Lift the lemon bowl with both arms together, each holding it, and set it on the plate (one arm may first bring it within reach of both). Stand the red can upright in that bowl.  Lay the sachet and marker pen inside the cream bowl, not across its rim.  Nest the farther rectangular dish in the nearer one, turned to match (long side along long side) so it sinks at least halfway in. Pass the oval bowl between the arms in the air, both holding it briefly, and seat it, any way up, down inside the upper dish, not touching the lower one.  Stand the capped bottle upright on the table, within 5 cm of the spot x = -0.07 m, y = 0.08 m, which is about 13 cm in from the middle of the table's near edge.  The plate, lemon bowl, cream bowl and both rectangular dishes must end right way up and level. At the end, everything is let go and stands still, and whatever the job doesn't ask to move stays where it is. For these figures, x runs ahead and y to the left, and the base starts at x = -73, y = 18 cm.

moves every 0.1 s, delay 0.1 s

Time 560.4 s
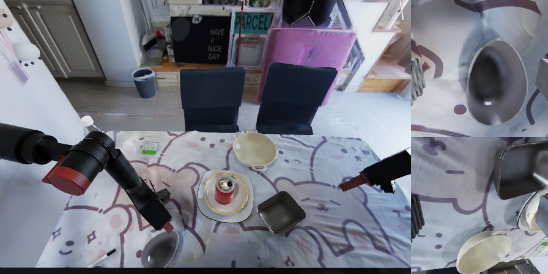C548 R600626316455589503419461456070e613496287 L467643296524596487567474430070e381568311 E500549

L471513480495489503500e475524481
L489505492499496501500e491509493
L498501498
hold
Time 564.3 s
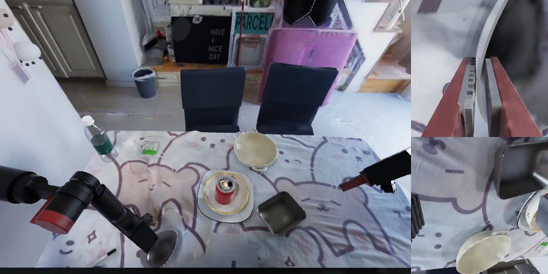C548 R600626316455589503419461456070e613496287 L459660287523596485580473447005e371586302 E500549

hold
hold
hold
L500500500500500500504
L500480500
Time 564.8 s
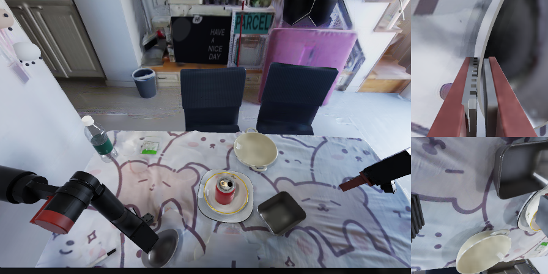C548 R600626316455589503419461456070e613496287 L459660287524596485580472446004e371585302 E500549

L500460500
L501452501
L500452501
L500473501
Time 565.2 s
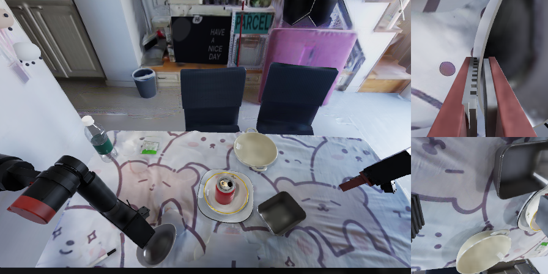C548 R600626316455589503419461456070e613496287 L459644286523596485580472447003e371578305 E500549

L500493501
hold
hold
L503500502e503500501
L511500506e511499505
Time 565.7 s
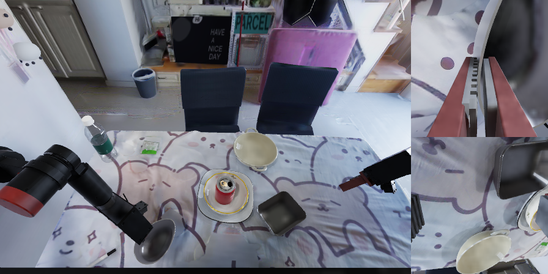C548 R600626316455589503419461456070e613496287 L459640287524596485580472447003e373574307 E500549

L523499511500501500500e523498510
L535499516e535497514
L544499517499502500500e544496515
L552498517e551494514
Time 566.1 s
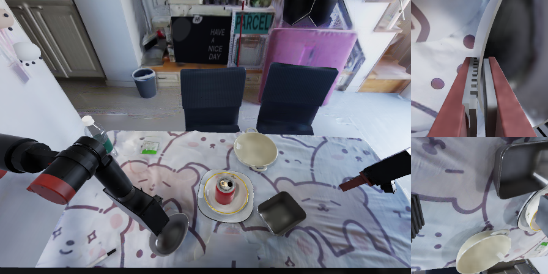C548 R600626316455589503419461456070e613496287 L470640292523596485580473446003e384573311 E500549

L557496514500502500500e557493511
L560495510500503500500e561492507
L561495505e561491502
L560495501501502500500e559491497
